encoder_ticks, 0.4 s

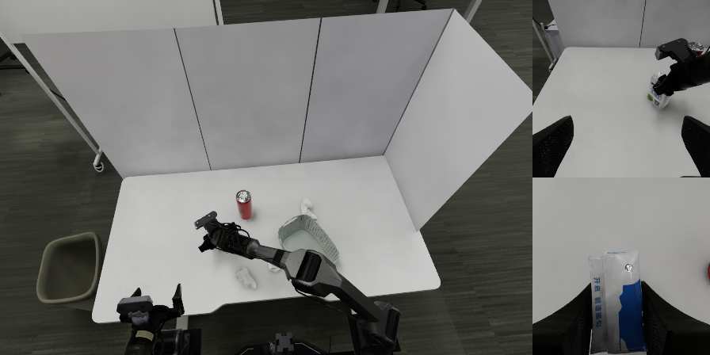R joints 61 142 -121 -22 45 36, 342 196 81, 46 33 -82, 59 -81 1, 36. L joints 0 -1 -29 0 62 -1, 111 307 259, 87 0 -49, 2 -100 2, 100. Camera -107 19 1074, 57 -2 -82, -7 -100 -2
2743,3667,666,1801,2563,2454,36,2051,2031,1723,2051,2748,2031,100

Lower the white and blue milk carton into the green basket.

2743,3671,656,1802,2578,2453,0,2051,2031,1723,2051,2748,2031,100
